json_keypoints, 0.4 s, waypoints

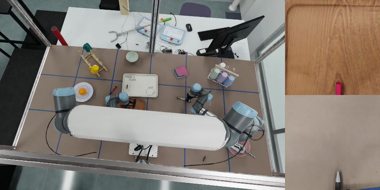R 443 -416 32, 0 0 -100, -99 13 0, 26. L 314 195 31, 0 0 -100, -99 11 0, 26. Camera -146 8 1650, 35 2 -94, 8 -100 1
{"right": {"points": [442.9, -416.0, 152.3, 465.8, -419.3, 32.4, 420.4, -413.3, 32.3]}, "left": {"points": [313.7, 195.3, 150.8, 291.0, 197.8, 30.7, 336.9, 192.7, 30.8]}}

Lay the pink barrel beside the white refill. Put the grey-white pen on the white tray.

{"right": {"points": [444.9, -415.9, 135.2, 466.8, -420.1, 15.0, 421.3, -412.4, 15.3]}, "left": {"points": [313.6, 193.6, 141.4, 291.1, 196.2, 21.4, 336.7, 191.1, 21.5]}}
